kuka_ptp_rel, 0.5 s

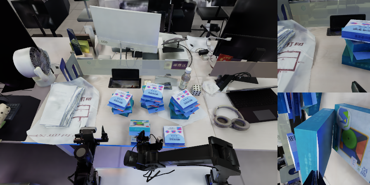R joints 83 106 66 -23 64 155, 210 58 124, 90 7 -42, -43 5 -90, 2. L joints 4 1 1 -6 0 5, 244 313 142, 99 5 -15, 4 -100 -7, 88. Camera -99 62 858, 63 1 -77, -1 -100 -2

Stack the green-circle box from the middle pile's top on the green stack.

R: PTP_REL {A1 -1.43, A2 1.55, A3 2.65, A4 -7.34, A5 -13.25, A6 5.75}
R: GRIP(0.0)
